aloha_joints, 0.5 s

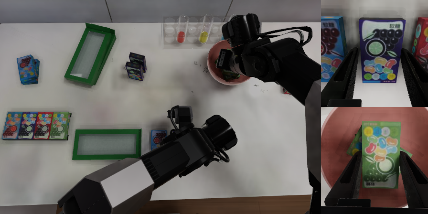R joints 20 132 -109 38 -19 30, 493 -206 74, 51 -13 -85, -25 -97 0, 45. L joints -60 142 -120 60 14 -59, 262 -46 13, 23 0 -97, -1 -100 0, 56. Camera 183 14 622, 30 -1 -95, -2 -100 0
[-1.045, 2.476, -2.087, 1.042, 0.249, -1.025, 0.57, 0.351, 2.302, -1.905, 0.669, -0.326, 0.526, 0.46]

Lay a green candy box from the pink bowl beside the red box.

[-1.047, 2.464, -2.138, 1.087, 0.253, -1.027, 0.58, 0.386, 2.140, -1.824, 0.735, -0.333, 0.526, 0.42]
